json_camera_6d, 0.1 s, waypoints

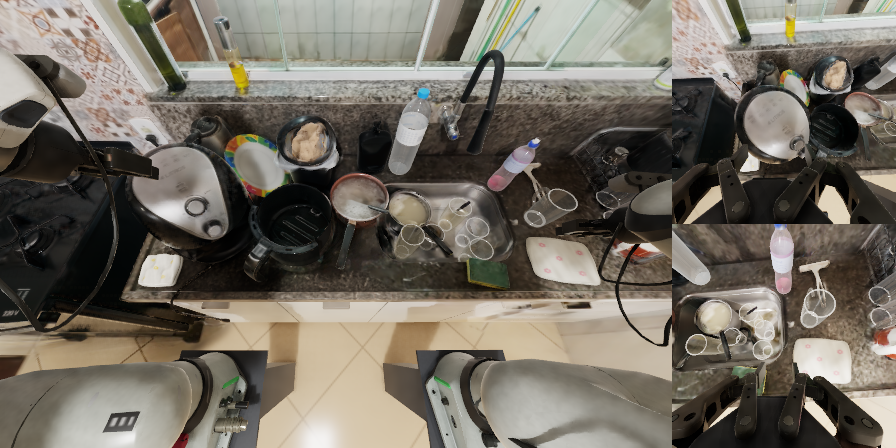R 586 20 585, 2 15 99, 100 8 -3, 47. L -361 -89 415, 1 0 100, 100 2 -1, 88. Camera 716, 0 -49 -87
{"right": {"position": [0.586, 0.020, 0.585], "rotation": [0.079, -0.986, 0.150, 0.997, 0.076, -0.029], "gripper": 0.047}, "left": {"position": [-0.361, -0.089, 0.415], "rotation": [0.025, -1.000, -0.001, 1.000, 0.025, -0.014], "gripper": 0.088}}

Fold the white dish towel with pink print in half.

{"right": {"position": [0.607, 0.032, 0.618], "rotation": [0.055, -0.991, 0.124, 0.998, 0.052, -0.029], "gripper": 0.047}, "left": {"position": [-0.361, -0.089, 0.415], "rotation": [0.025, -1.000, -0.001, 1.000, 0.025, -0.014], "gripper": 0.088}}
